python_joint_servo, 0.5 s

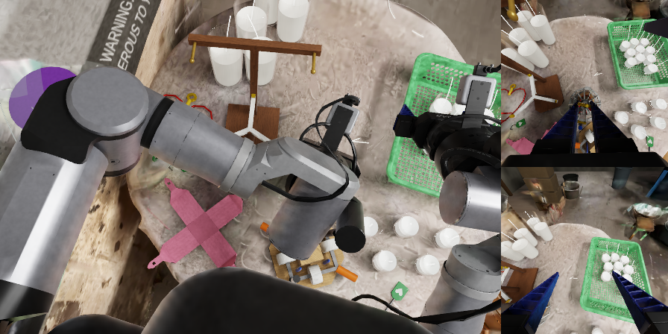R joints -29 -11 -9 -115 -15 82 -92, 537 -223 270, 80 12 -59, 15 -99 -1, 103. L joints -90 25 -85 -101 41 80 -9, 432 -59 212, 64 -9 -77, -14 -99 0, 25. Camera 138 7 914, 30 9 -95, 27 -96 0
right.servo_j([-0.500, -0.197, -0.156, -2.003, -0.258, 1.424, -1.606])
right.gripper.move(0.103)
left.servo_j([-1.574, 0.443, -1.487, -1.762, 0.709, 1.399, -0.162])
left.gripper.move(0.025)

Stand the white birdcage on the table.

left.servo_j([-1.492, 0.425, -1.572, -1.698, 0.599, 1.271, -0.143])
left.gripper.move(0.014)
